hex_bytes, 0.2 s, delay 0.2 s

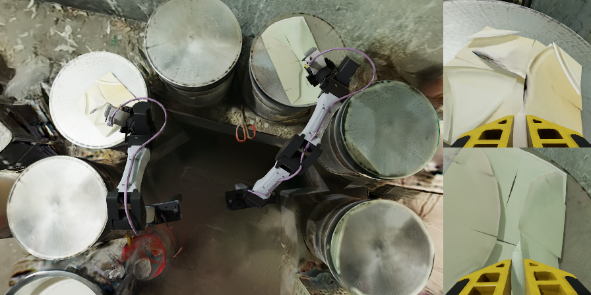R 348 1147 398, -27 66 70, 76 -30 58, 9. L -362 1169 218, -72 49 49, 41 -27 87, 8. Camera 2111, 2 100 7, 100 -2 0

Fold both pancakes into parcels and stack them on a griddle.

7FD84C80780988965FFFF7A07AA72B7FC80A802FFF
